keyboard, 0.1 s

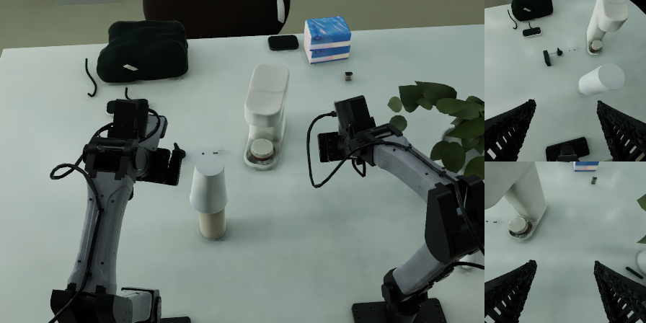R 241 949 899, -5 74 68, 99 -4 12, 84. L -180 826 724, 10 79 60, 98 1 -17, 94. Camera 1123, 0 75 67, 100 0 0

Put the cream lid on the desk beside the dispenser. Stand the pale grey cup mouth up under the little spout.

R> a11 f9 w4 i2 x1 L> d6 s3 i1 e1
